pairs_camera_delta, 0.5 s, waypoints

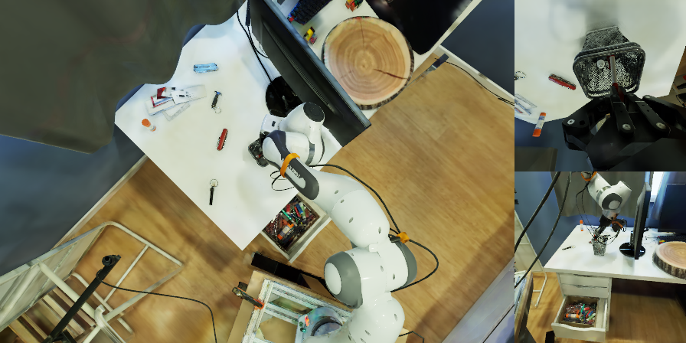R 16 -60 1352, -43 32 85, 44 89 -12, 10. Camera 1474, 0 -10 -99

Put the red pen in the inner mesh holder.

position x=+3 y=-4 z=+7 rotation rx=+1.8 ry=+1.9 rz=-0.6 grip=-10
